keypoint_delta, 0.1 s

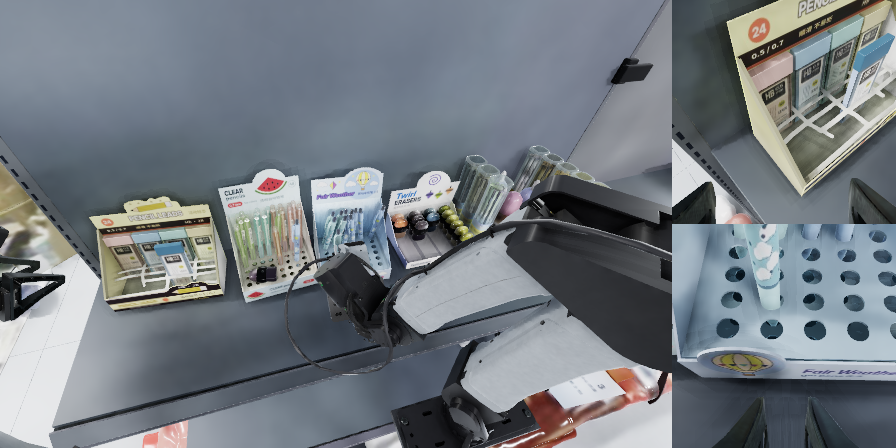R 26 536 369, -14 66 74, 98 -2 21, 21. L -475 407 307, 37 54 76, 90 -1 -43, 66. Camera 562, 0 69 72, 100 0 0

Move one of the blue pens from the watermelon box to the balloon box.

R499505511491491505500494506 L500500500496500502504500498
